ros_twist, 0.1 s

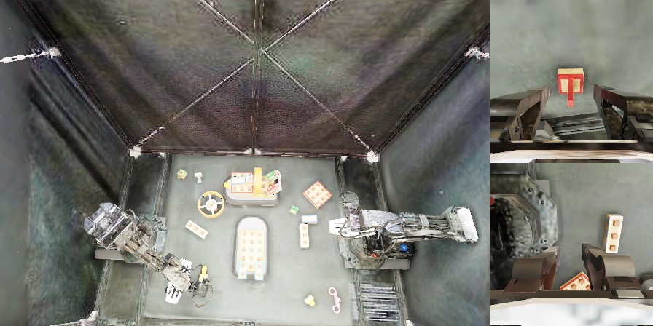R 1 -333 201, -1 0 -100, 0 100 0, 27. L -158 307 31, 8 33 -94, -97 25 1, 52. Camera -219 19 1228, 44 2 -90, 3 -100 0

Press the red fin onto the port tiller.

right_twist: {linear: {x: 0.000, y: 0.000, z: 0.000}, angular: {x: 0.00, y: 0.00, z: 0.00}}
right_gripper: {position: 0.027}
left_twist: {linear: {x: -0.001, y: 0.000, z: -0.016}, angular: {x: 0.00, y: 0.00, z: 0.00}}
left_gripper: {position: 0.053}
